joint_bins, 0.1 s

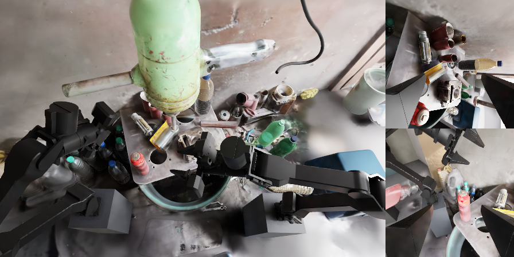R joints 75 69 52 -1 -4 8, 91 35 262, 17 93 -33, 96 -23 -16, 63. L joints -27 41 55 -51 0 -70, 211 251 255, 70 -36 -61, 36 -56 75, 76. Camera -126 1 835, 50 -1 -87, 2 -100 2

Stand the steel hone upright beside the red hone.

129 129 128 130 128 127 190 128 128 128 128 128 128 226
